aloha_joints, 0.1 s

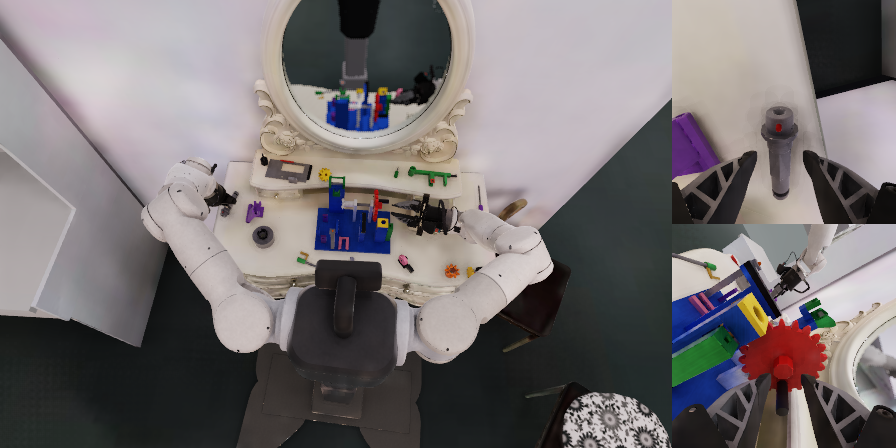R joints -1 -40 -54 -70 -15 -59 -49, 458 -158 121, 24 96 -13, 49 0 87, 29. L joints -25 -50 85 -64 64 -28 28, 491 434 43, 20 -7 -98, 27 96 -1, 40. Camera -199 12 1242, 47 2 -88, 6 -100 1
[-0.431, -0.868, 1.481, -1.118, 1.123, -0.489, 0.493, 0.49, -0.010, -0.699, -0.938, -1.221, -0.254, -1.032, -0.851, 0.35]

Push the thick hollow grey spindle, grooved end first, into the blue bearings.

[-0.375, -0.894, 1.465, -1.069, 1.115, -0.499, 0.501, 0.49, -0.010, -0.699, -0.938, -1.221, -0.254, -1.032, -0.851, 0.34]
